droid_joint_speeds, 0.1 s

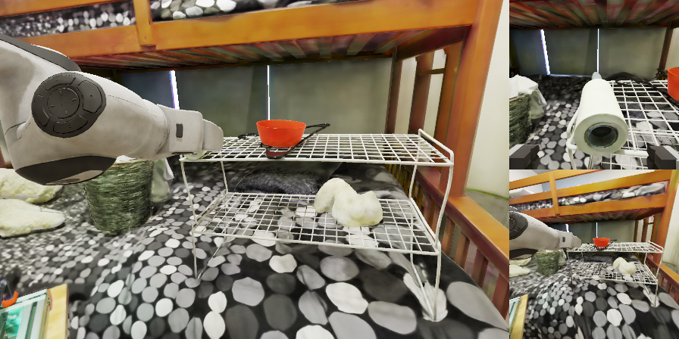R joints 60 -65 -60 -172 15 183 -25, 406 92 384, 60 72 -34, 77 -64 -1, 78. Camera 251 -450 491, 50 82 -30, 85 -53 -4

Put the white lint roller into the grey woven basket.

[0.47, 0.12, -0.26, 0.17, 0.01, 0.24, -0.08, 0.00]
